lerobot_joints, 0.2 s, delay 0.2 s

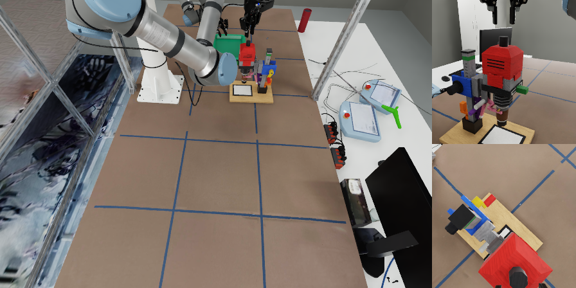R joints 44 -17 89 -129 115 99, 517 14 394, 4 -6 -100, -68 -73 1, 40. L joints -25 -87 -107 -186 -85 -21, 376 229 266, 46 -82 -34, -88 -48 -1, 37. Camera 410 -1103 1005, -3 57 -82, 100 6 1
{"right_j1.pos": 43.9, "right_j2.pos": -16.8, "right_j3.pos": 89.4, "right_j4.pos": -128.9, "right_j5.pos": 114.9, "right_j6.pos": 99.5, "right_grip.pos": 45, "left_j1.pos": -25.1, "left_j2.pos": -87.0, "left_j3.pos": -107.3, "left_j4.pos": -185.8, "left_j5.pos": -85.3, "left_j6.pos": -20.7, "left_grip.pos": 43}

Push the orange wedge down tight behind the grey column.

{"right_j1.pos": 44.3, "right_j2.pos": -16.1, "right_j3.pos": 89.5, "right_j4.pos": -129.6, "right_j5.pos": 115.0, "right_j6.pos": 99.2, "right_grip.pos": 46, "left_j1.pos": -25.1, "left_j2.pos": -87.0, "left_j3.pos": -107.3, "left_j4.pos": -185.8, "left_j5.pos": -85.3, "left_j6.pos": -20.7, "left_grip.pos": 43}
